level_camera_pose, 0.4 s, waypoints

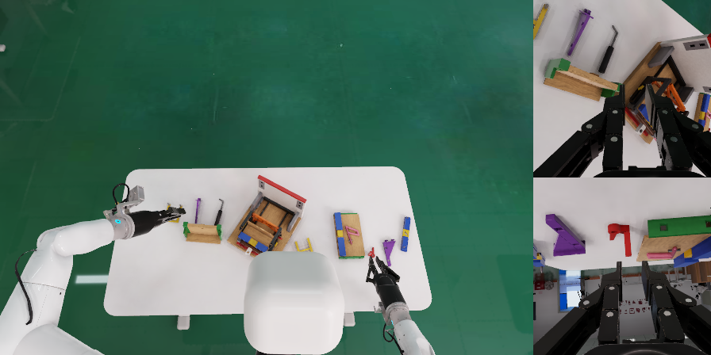R 415 1331 372, -3 56 83, -100 -5 -1, 20. L -273 1136 473, 44 76 49, 77 -60 24, 20. Camera 1393, 1 88 47, 100 -1 0
R604833343497556583400495499020 L432784368544576549577440524020

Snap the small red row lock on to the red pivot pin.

R604841353500555584400500500020 L432784368544576549577440524021
